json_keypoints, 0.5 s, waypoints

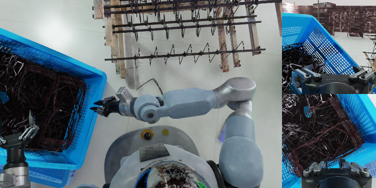R 313 204 555, 24 75 -62, 66 -59 -46, 28. L 317 433 760, 97 2 -23, 2 -100 0, 104. Camera 171 21 1525, 15 -3 -99, -21 -98 0
{"right": {"points": [283.8, 114.3, 628.9, 297.1, 218.4, 565.9, 328.9, 190.1, 544.1]}, "left": {"points": [200.1, 430.1, 787.0, 318.3, 370.8, 759.8, 315.7, 494.3, 759.7]}}

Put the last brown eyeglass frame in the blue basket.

{"right": {"points": [284.8, 1.0, 632.8, 282.5, 95.4, 555.0, 316.6, 67.8, 535.4]}, "left": {"points": [200.1, 430.2, 787.2, 318.2, 370.9, 759.9, 315.7, 494.5, 760.0]}}
